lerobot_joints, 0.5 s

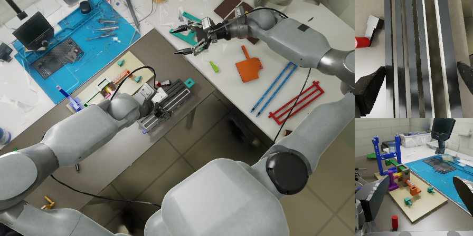R joints -147 -12 97 86 85 14 -57, 527 -233 213, 41 90 -17, 91 -41 0, 80. L joints 124 73 -80 -107 -101 25 7, 405 -102 49, 9 -45 -89, -99 -15 -2, 84. Camera 98 34 1074, 22 -14 -96, -55 -84 0
{"right_j1.pos": -146.8, "right_j2.pos": -11.8, "right_j3.pos": 97.3, "right_j4.pos": 85.9, "right_j5.pos": 84.8, "right_j6.pos": 14.1, "right_j7.pos": -56.8, "right_grip.pos": 79, "left_j1.pos": 124.2, "left_j2.pos": 72.6, "left_j3.pos": -79.7, "left_j4.pos": -107.3, "left_j5.pos": -101.2, "left_j6.pos": 24.6, "left_j7.pos": 6.7, "left_grip.pos": 84}

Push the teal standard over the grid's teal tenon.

{"right_j1.pos": -146.8, "right_j2.pos": -11.8, "right_j3.pos": 97.3, "right_j4.pos": 85.9, "right_j5.pos": 84.8, "right_j6.pos": 14.1, "right_j7.pos": -56.8, "right_grip.pos": 80, "left_j1.pos": 114.5, "left_j2.pos": 72.3, "left_j3.pos": -73.6, "left_j4.pos": -96.0, "left_j5.pos": -101.0, "left_j6.pos": 30.1, "left_j7.pos": 22.1, "left_grip.pos": 43}
